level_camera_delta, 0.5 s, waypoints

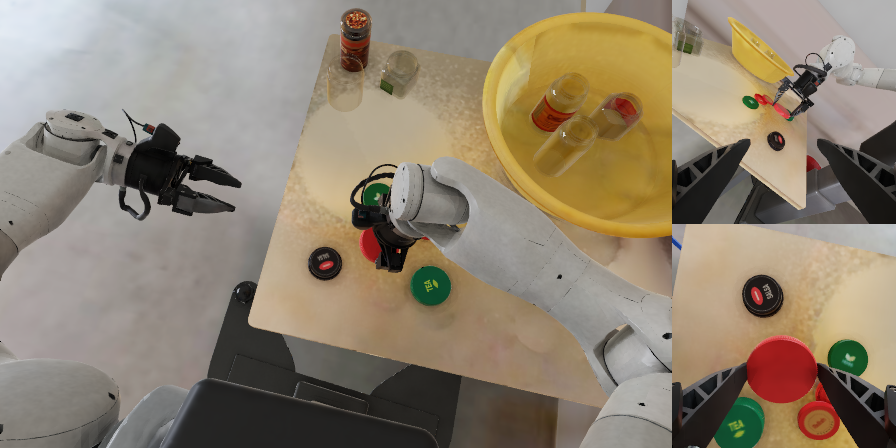R 87 796 245, -20 98 4, 5 -3 100, 75. L -181 707 299, 93 29 -20, 3 -64 -77, 82. Camera 860, 0 94 33, 100 0 0

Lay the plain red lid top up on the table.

R499517503496499477488 L500501499500500500501
